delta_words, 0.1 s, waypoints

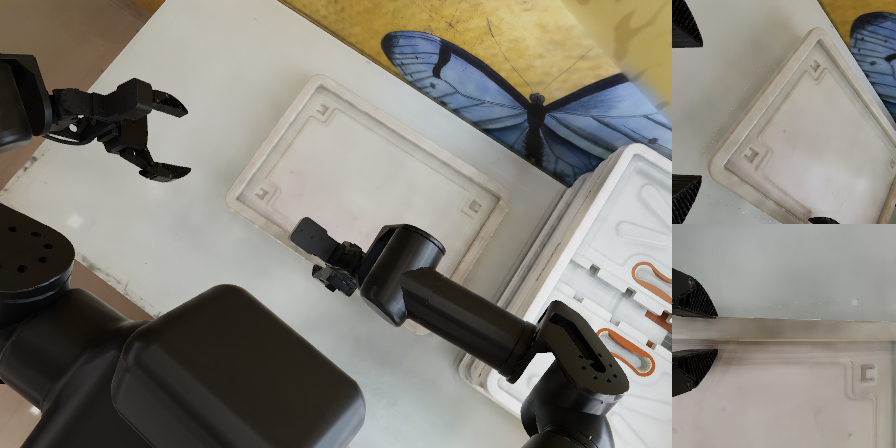R -21 1067 129, -30 93 20, 56 0 83, 27. L -270 956 335, 61 79 6, 11 -1 -99, 104. Camera 1157, 0 98 19, 100 0 0

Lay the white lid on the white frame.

R up 2 away 3 tipaway 1 close 27 L right 0 cw 1 close 1
